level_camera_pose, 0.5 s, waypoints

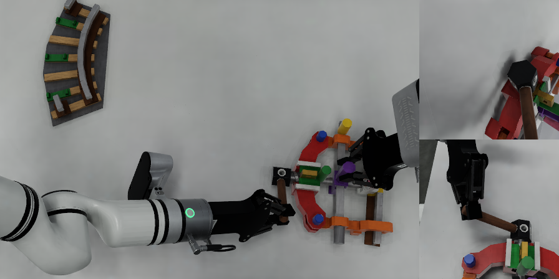R 209 692 214, -52 86 -2, -2 1 100, 19. L 110 710 149, 86 48 14, 36 -79 50, 13. Camera 790, 0 93 35, 100 0 0
R552673304448586498498501600019 L528678287586548514536421550013

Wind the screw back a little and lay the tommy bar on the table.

R552673304449586499498500600000 L527679284583552517544418538000
